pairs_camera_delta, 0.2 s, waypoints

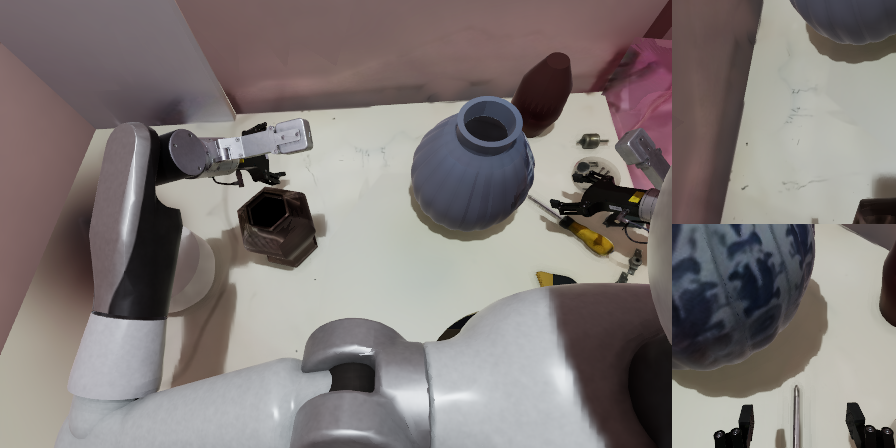R 464 -65 777, -47 -24 85, 70 -68 20, 69. L -115 -128 720, 40 -19 90, 21 97 11, 69. Camera 844, -11 -39 -91

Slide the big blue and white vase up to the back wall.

R: position x=-7 y=+6 z=+1 rotation rx=-0.4 ry=-0.6 rz=-2.4 | L: position x=-30 y=+6 z=+3 rotation rx=-1.2 ry=-4.7 rz=+8.8
